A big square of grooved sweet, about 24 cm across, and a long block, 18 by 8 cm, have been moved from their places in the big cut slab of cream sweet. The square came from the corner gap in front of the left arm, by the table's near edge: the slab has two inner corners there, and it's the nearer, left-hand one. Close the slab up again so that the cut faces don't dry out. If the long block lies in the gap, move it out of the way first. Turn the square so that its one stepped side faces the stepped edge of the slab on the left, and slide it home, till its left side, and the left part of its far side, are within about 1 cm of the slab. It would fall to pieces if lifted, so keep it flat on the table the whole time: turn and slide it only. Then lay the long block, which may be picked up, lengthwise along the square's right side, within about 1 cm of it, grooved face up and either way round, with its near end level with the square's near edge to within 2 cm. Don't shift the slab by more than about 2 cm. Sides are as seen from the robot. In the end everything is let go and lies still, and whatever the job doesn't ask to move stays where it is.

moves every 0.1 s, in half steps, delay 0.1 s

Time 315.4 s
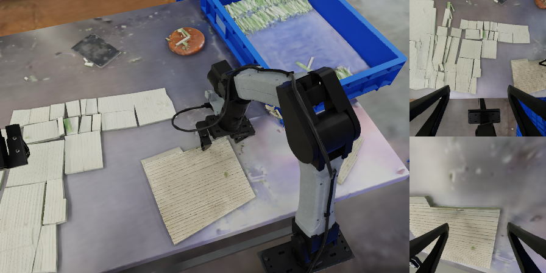C557 R504695370480598494591521535098 L404625320489590543596498529098

R505522493495502496500
R504518495
R501512496
R500504500
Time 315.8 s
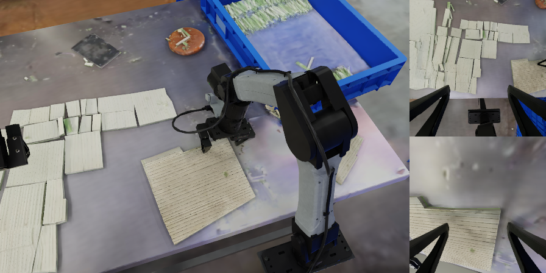C557 R505697369481598492592520534098 L404625320489590543596498529098

hold
R501502498
R501498498
R494498498
R489498496
R480498492
R472498489
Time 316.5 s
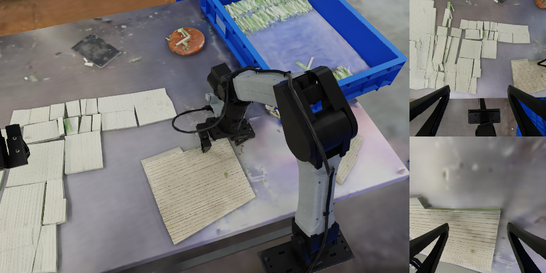C557 R505697369482598492592520533098 L404625320489590543596498529098

R457498490500492500500
R445498491499484502500
R439496496499480502500
R436496494499476504500
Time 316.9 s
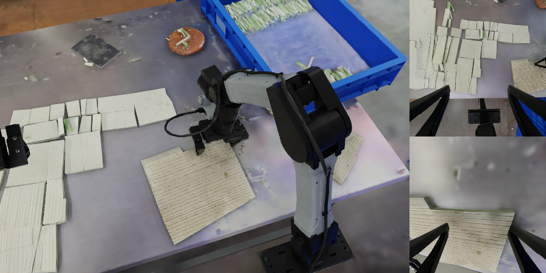C557 R499697368484598492591518537098 L404625320489590543596498529098

R435496490499474504500
R433496485498472506500
R434496483496472505500
R439494480496472505500
